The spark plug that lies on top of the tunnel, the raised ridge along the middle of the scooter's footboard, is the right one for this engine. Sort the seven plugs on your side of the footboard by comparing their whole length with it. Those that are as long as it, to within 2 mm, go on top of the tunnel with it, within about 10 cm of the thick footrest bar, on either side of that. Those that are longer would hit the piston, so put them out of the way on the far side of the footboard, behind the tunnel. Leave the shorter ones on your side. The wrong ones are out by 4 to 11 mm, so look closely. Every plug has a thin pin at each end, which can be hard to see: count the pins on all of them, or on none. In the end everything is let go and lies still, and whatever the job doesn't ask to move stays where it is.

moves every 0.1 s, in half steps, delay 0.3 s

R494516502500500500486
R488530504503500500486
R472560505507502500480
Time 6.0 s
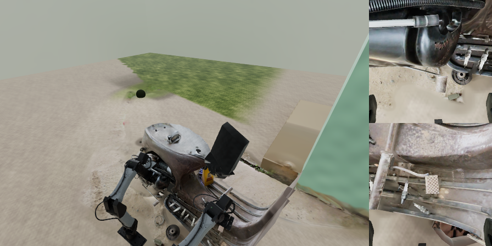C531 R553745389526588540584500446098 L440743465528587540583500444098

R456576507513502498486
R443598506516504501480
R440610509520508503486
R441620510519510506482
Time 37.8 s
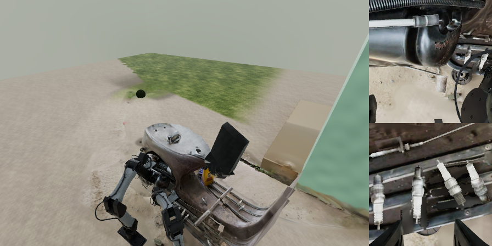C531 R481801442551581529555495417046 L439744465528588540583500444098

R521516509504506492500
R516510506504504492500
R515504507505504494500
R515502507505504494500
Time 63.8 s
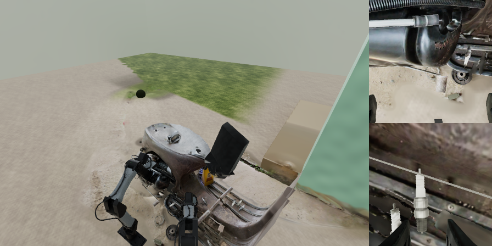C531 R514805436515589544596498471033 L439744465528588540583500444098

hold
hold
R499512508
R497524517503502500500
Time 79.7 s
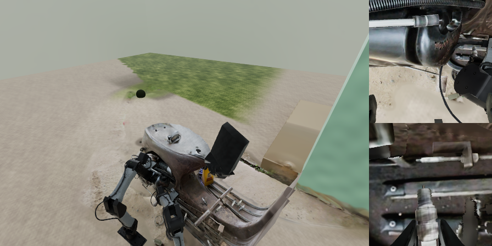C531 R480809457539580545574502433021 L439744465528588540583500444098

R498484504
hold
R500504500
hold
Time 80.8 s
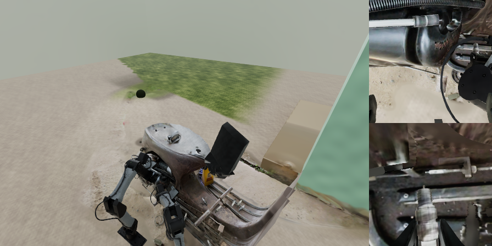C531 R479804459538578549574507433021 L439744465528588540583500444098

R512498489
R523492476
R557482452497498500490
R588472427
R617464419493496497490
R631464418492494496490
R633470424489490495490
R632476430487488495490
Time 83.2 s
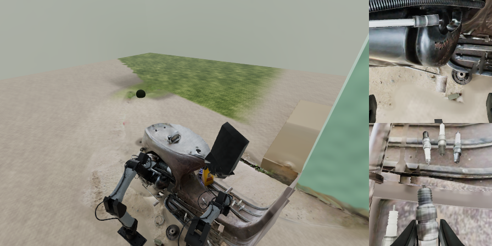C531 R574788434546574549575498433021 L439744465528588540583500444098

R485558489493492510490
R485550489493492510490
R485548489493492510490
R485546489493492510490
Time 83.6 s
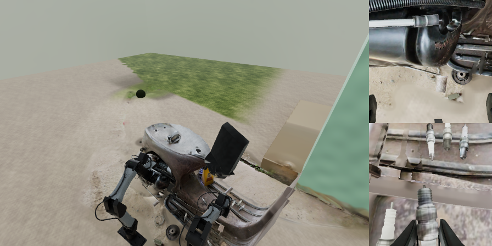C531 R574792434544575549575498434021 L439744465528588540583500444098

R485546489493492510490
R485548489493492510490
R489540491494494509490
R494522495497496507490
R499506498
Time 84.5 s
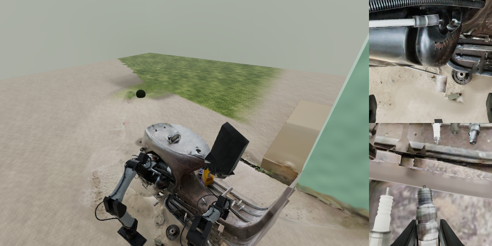C531 R572798433539579548578500437021 L439744465528588540583500444098

R502500499500500500514
R502500499500500500514
R502500499500500500510
hold
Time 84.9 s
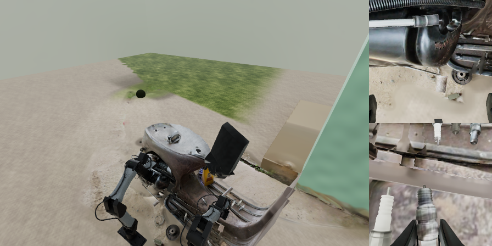C531 R572798433539579548578500437023 L439744465528588540583500444098

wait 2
R506484508
R511468519
R512442516
R512416516505502497500
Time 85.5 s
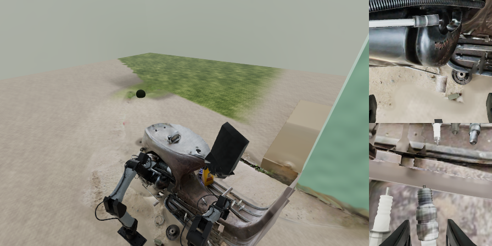C531 R572798432539579548578500437033 L439744465528588540583500444098

R499408478506502495526
R490402448508504494526
R489390409508506494513
R488398381505506497500
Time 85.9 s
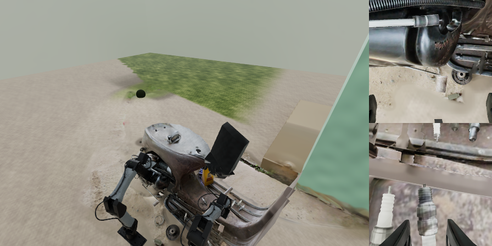C531 R571795431535583543578499437046 L439744465528588540583500444098

R497406376502506499500
R506406385500504500500
R507414404500502497500
R511410423504498495500
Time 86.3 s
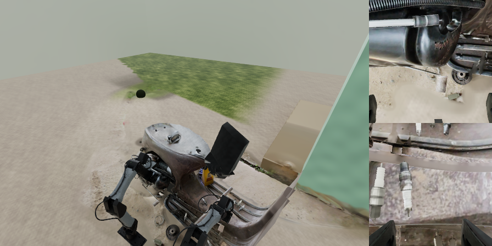C531 R571780413538583542574500433059 L439744465528588540583500444098

R510412449509496491500
R507422465511494487500
R501442487509494489500
R499454498509494491500
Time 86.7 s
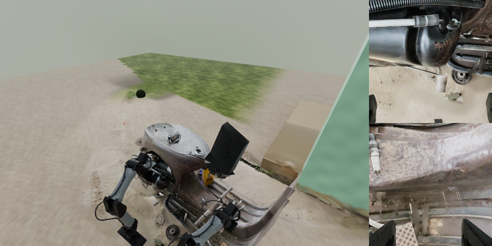C531 R572772396536586536571500430059 L439744465528588540583500444098

R498460504507496493500
R501460504507498493500
R501460504507498493500
R502460503507498493500
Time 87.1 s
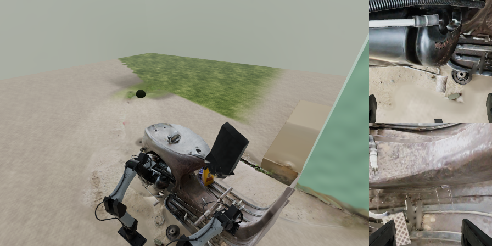C531 R572770394536585538573500431059 L439744465528588540583500444098

R502466503505498494500
R500478500504500495500
R500492500
hold
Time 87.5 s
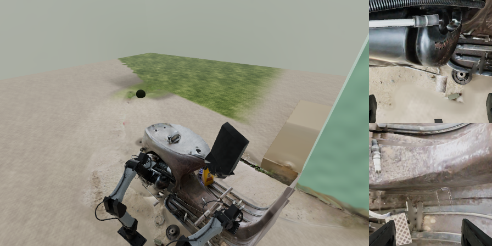C531 R572766394538583540573500432059 L439744465528588540583500444098

hold
hold
hold
hold
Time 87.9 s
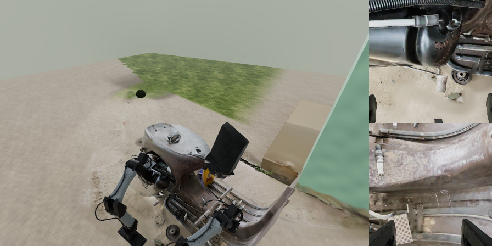C531 R572765394539582541573499432059 L439744465528588540583500444098

hold
hold
hold
hold
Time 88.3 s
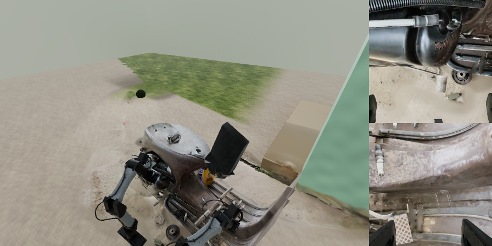C531 R572765394539582541573499432059 L439744465528588540583500444098

hold
hold
hold
hold
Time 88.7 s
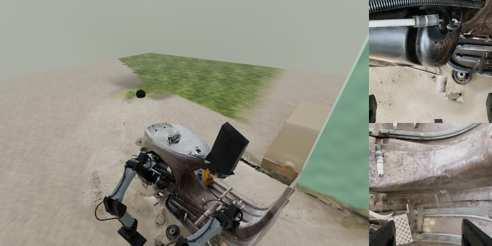C531 R572765394539582541573499432059 L439744465528588540583500444098

done
